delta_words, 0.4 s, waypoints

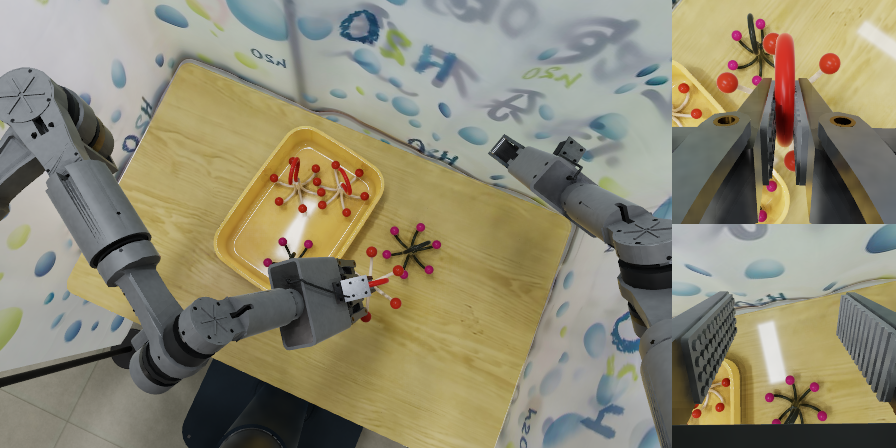R 271 616 191, 9 88 46, 81 20 -55, 53. L 41 660 13, 46 88 12, 23 1 -97, 8. Camera 969, 0 99 16, 100 0 0

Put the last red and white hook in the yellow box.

R right 2 down 2 near 2 tipnear 1 tipleft 1 open 2 L left 90 down 16 away 132 tipnear 3 ccw 19 tipleft 6 close 7
